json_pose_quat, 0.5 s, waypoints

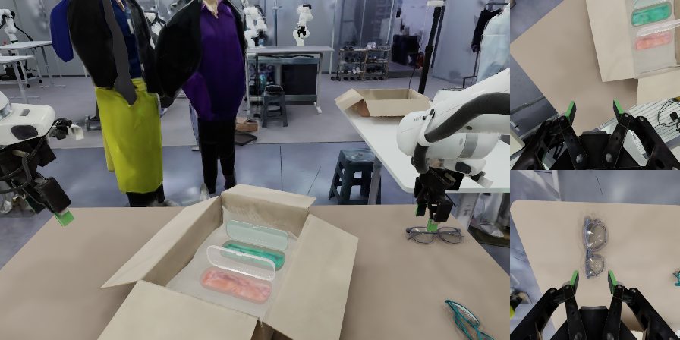R 647 -436 52, 0 0 -100, -100 -2 0, 63. L 413 373 223, 23 -12 -97, -49 -87 0, 81. Camera -99 -18 565, 90 3 -44, 3 -100 -2
{"right": {"position": [0.647, -0.436, 0.052], "rotation": [0.001, 0.715, -0.699, 0.001], "gripper": 0.063}, "left": {"position": [0.413, 0.373, 0.223], "rotation": [0.032, 0.959, -0.252, 0.126], "gripper": 0.081}}

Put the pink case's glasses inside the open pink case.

{"right": {"position": [0.643, -0.433, 0.013], "rotation": [0.001, 0.718, -0.696, -0.001], "gripper": 0.064}, "left": {"position": [0.414, 0.373, 0.223], "gripper": 0.080}}
